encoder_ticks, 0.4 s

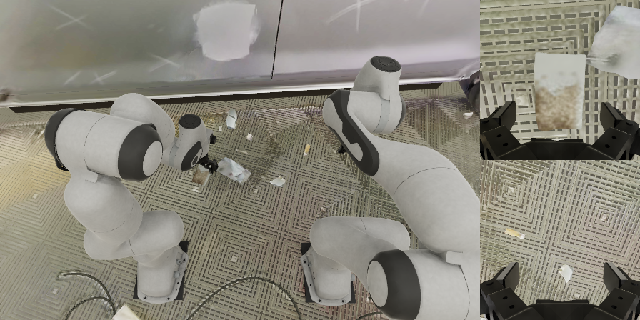R joints -1 -41 -1 -153 1 112 44, 331 -306 320, 0 2 -100, -100 2 0, 85. L joints 11 3 -28 -162 5 164 -47, 349 182 58, 0 1 -100, -35 -94 -1, 85. Camera -193 19 1129, 48 0 -88, 1 -100 0
2039,1580,2039,310,2059,3320,2548,85,2171,2077,1726,209,2107,3912,1509,85

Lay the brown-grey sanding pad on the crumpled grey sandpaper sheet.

2039,1580,2039,310,2059,3320,2548,85,2170,2101,1738,213,2144,3929,1481,85
